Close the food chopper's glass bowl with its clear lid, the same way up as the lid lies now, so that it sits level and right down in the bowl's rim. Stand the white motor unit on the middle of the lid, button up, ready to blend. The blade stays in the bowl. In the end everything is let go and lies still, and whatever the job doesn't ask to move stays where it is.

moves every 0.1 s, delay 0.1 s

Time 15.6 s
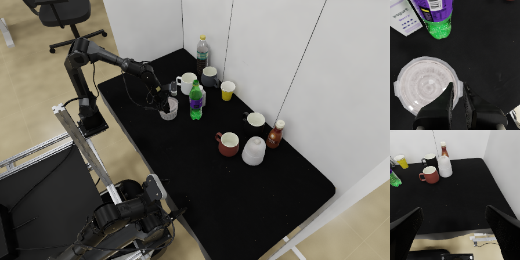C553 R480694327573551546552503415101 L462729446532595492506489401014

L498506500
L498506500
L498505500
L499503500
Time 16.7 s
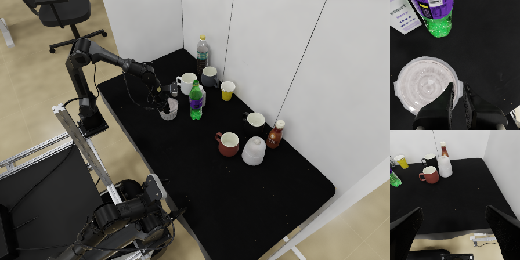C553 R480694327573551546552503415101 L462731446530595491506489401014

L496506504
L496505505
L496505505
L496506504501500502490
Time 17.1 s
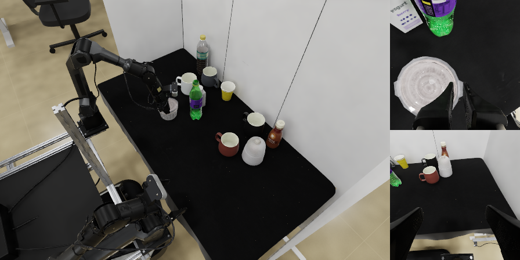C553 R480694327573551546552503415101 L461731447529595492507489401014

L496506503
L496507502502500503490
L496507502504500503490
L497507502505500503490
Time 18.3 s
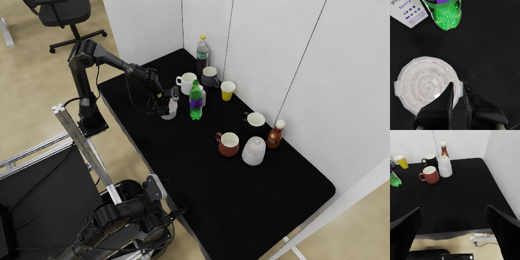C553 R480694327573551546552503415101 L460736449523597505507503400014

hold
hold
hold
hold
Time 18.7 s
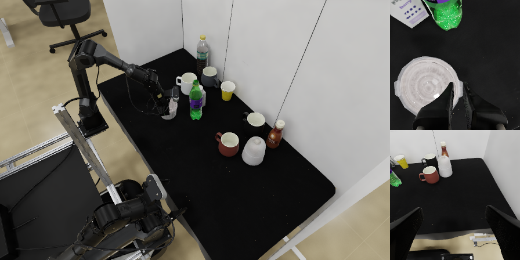C553 R480694327573551546552503415101 L460736449523597506508504400014

hold
hold
hold
R509495505 L499499500500500500523
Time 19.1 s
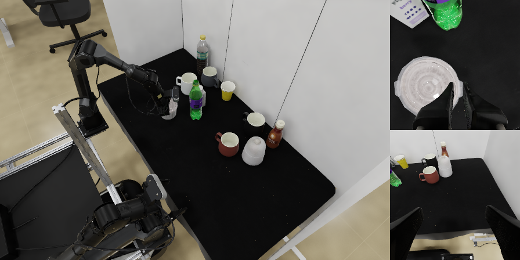C553 R480694327573551546552503415101 L460736449523597506507505400014

R518489510 L499498500500500499523
R528484517499500501500 L499495500500500498518
R534481521 L499492500
R535481521499500499500 L500490500500500497500
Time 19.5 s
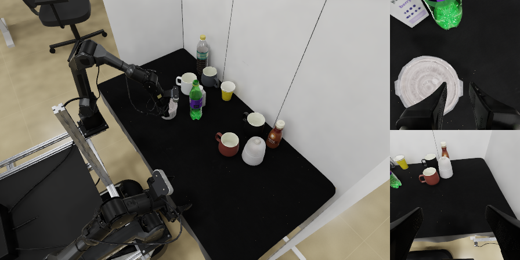C553 R486691332571553546552503415101 L460736449523597507507505400036

R536483523499500499500 L501484500500500495500
R536485525498499499500 L501480500500500494500
R537486528498499500500 L500478500500500493500
R527489520 L499483499500500495500
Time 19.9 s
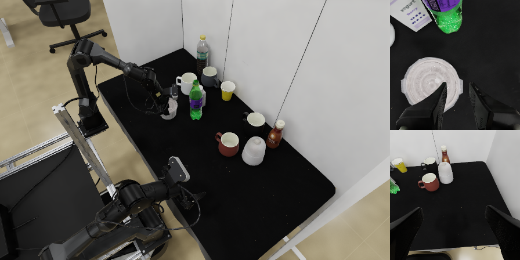C553 R497687339570555545553502415101 L461732449528596507508505400036

R527492521499499499500 L497483500500500495500
R529494524498498500500 L495481501500499495500
R534495529498498501500 L493477502500498495500
R526495521 L495482502500498497500
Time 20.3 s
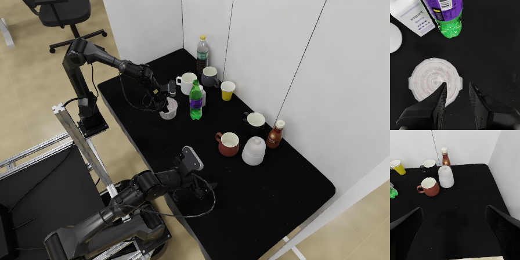C553 R506686346568558545554502416101 L460727449532594507508505400036

R525498523498498500500 L489479504500497498500
R527500526498498501500 L483473506501496498500
R532502531498497502500 L479466509501495497500
R525500523 L483475508500495498500
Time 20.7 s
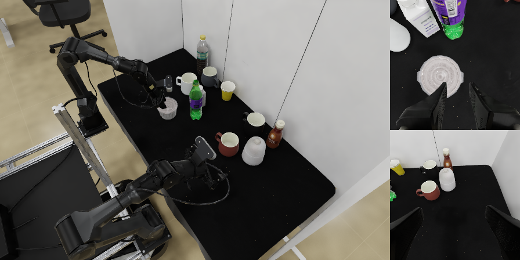C553 R513686353566560545556501417101 L457721450534594508510505401036

R525503523498498501500 L480475508500495498500
R526506526498498501500 L476473510500494498500
R531509531497498502500 L471467512500493497500
R523506523 L478476510500495498500
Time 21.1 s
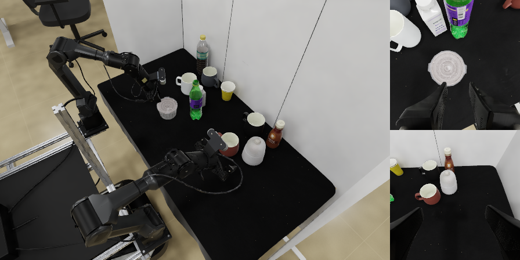C553 R522689362563564544558500418101 L450711453537592511516505401036

R523508523498499502500 L477482510500493497500
R525511525497498502500 L474485510500492497500
R530513530497498503500 L468483512500490495500
R522510522498498502500 L476487510500492497500
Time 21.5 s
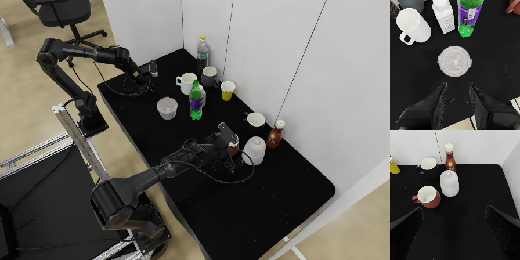C553 R529693368559568543559500419101 L444706455538591513521505402036

R522512522497498502500 L474492511501490496500
R523515524496498503500 L469495513501489495500
R527519529496498504500 L463495516501486494500
R520515521497499503500 L473495512501490495500
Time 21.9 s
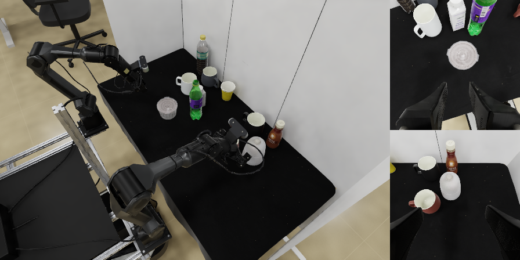C553 R537698375556572541560499420101 L435703459541589518532505405036

R519518520497499504500 L472496512501489495500
R520521522496498505500 L467498514501488494500
R522524524495498507500 L462499515501487494500
R516520518495498506500 L470499512501490496500
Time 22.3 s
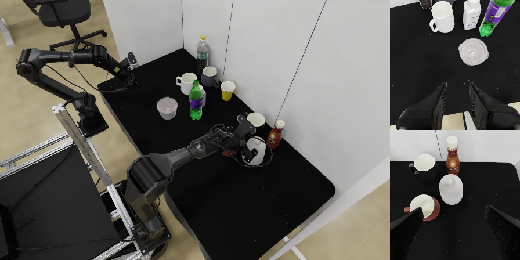C553 R545705383551577538561499421101 L424702464544586526545504411036

R513518515496499506500 L475499509500492496500
R511516513496499505500 L478499507500493496500
R510516513496499505500 L479499506500494496500
R508515511496499504500 L483499504500495497500
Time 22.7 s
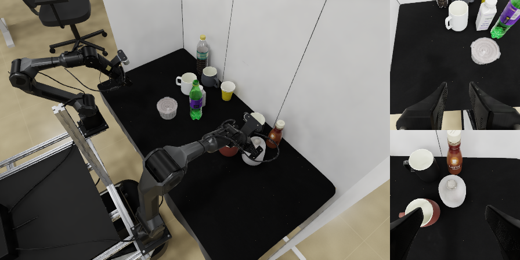C553 R549710387547581536561499421101 L418702467544584530553503415036

R506512509497499504500 L486499503500496498500
R505509507498499503500 L488500502500497498500
R504508506498499503500 L489500501500497498500
R504508506498499503500 L491500500499498498500
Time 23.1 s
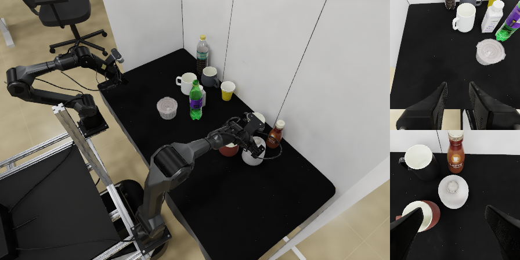C553 R551714390543583534562500421101 L413701469545582534557502418036

R505508505498499502500 L491500501499498498500
R505508505498499502500 L491499501500498498500
R503506504 L494500499
R502504502 L497499498
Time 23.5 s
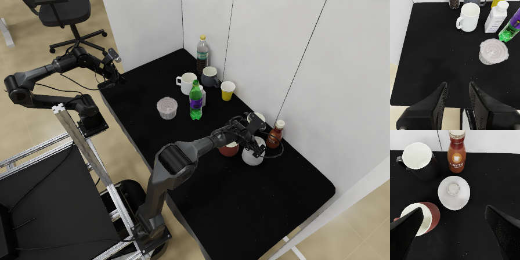C553 R552716391542585533562500422101 L411701470545582535559502419036

R500502501 L499500498
L499499498
L499499498
L499499498
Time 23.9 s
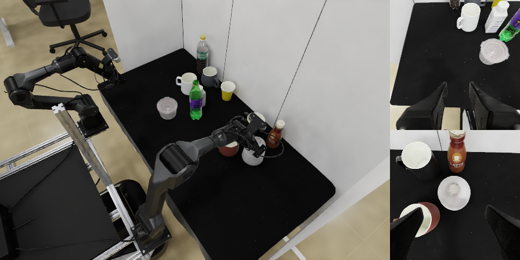C553 R552716392542585533562500422101 L410701470546582535560501420036

hold
hold
hold
hold
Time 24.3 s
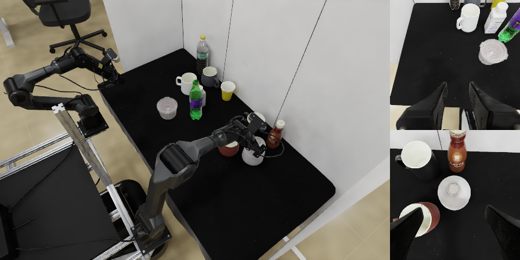C553 R552716392541585532563500422101 L410701470546581535560501420036

hold
R506508505
R513516510
R517523513
R517525513
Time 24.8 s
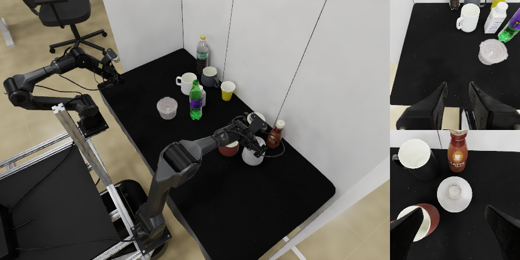C553 R554720393540586532563500422101 L410701470546581535560501420036

R515521511
R511512508
R510509506
R510507506
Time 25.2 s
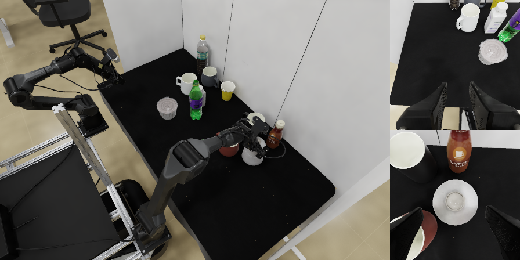C553 R557728396539586531563500422101 L410701470546582535560501420036

R509508505
R509507505
R508506504
R508505504
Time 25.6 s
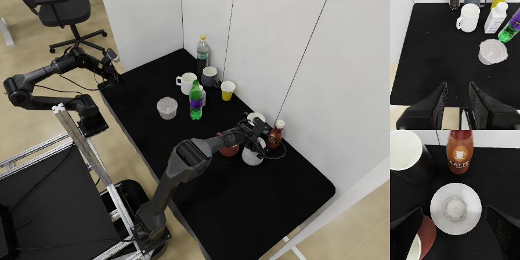C553 R559731398539586532563500422101 L410701470546582535560501420036

R507505503
R507505503
R506503502
R505500502
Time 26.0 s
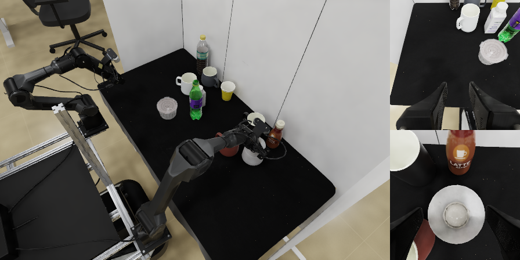C553 R560734399539586532563500422101 L410701470546582535560501420036

R505498501
R504497500
R504498500
R504498500
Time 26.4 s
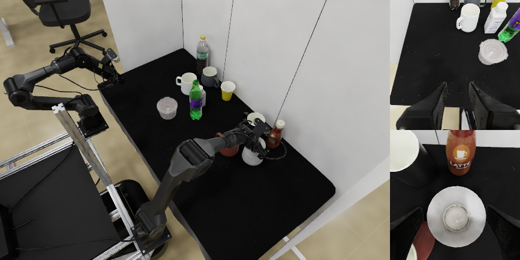C553 R561734399540586532563500422101 L410701470546582535560501420036

R503498500
hold
hold
hold
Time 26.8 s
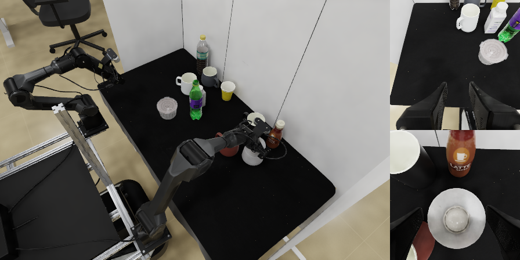C553 R561733400540585533563500422101 L410701470546582535560501420036

hold
R500500500500500501460
R500500500500499501460
R500500500500499501460
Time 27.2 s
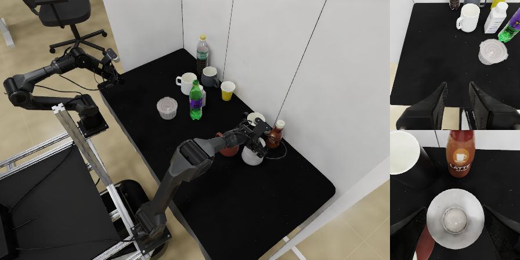C553 R561733400541585533563500422086 L410701470546582535560501420036

R499501500499499501460
R499501500499500501460
R499500500500500500460
R500489499
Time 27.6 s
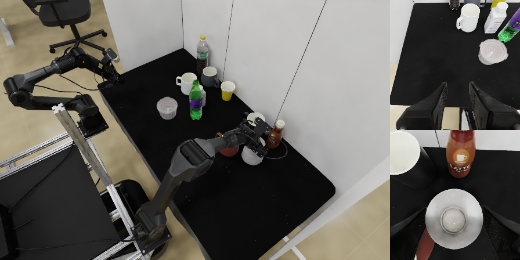C553 R562733400540586533564500423084 L410701470546582535560501420036

R501478498
R502457497501500498490
R504438498503500497490
R503417500505500494490
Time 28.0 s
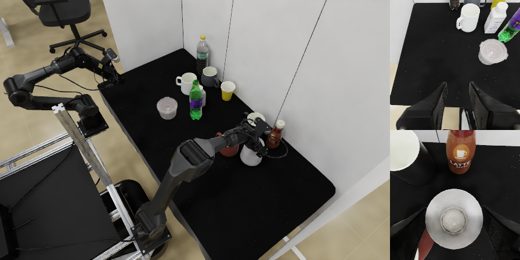C553 R560731398535589529564500423084 L410701470546582535560501420036

R506426503507500492490
R503421503508500490490
R484431506506496492490
R466436509504491494490
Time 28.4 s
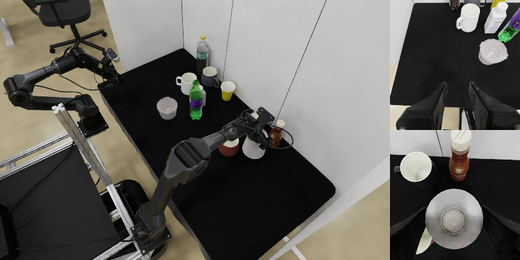C553 R559713398538587532564500423084 L410701470546582535560501420036

R457449512504489494490
R453463513503488495490
R454475512503489496490
R468480509503492496490
